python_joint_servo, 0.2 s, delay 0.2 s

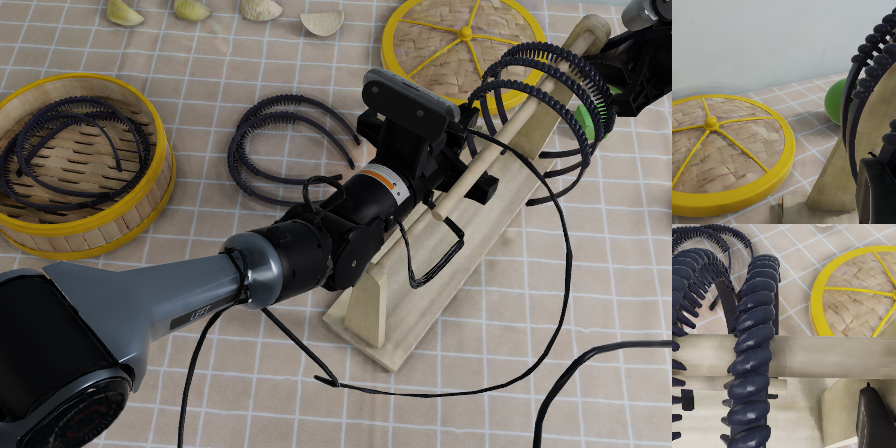R joints -4 126 -118 50 66 -77, 544 -187 194, 42 67 -62, 86 -52 2, 11. L joints -39 119 -79 -17 -27 10, 481 -70 167, 83 -52 -20, -52 -85 7, 2. Camera 6 0 753, 50 6 -86, 12 -99 0
right.servo_j([-0.072, 2.200, -2.065, 0.871, 1.157, -1.342])
right.gripper.move(0.011)
left.servo_j([-0.688, 2.070, -1.370, -0.301, -0.469, 0.174])
left.gripper.move(0.002)

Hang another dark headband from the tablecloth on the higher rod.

right.gripper.move(0.006)
left.servo_j([-0.677, 2.106, -1.416, -0.293, -0.459, 0.147])
left.gripper.move(0.000)
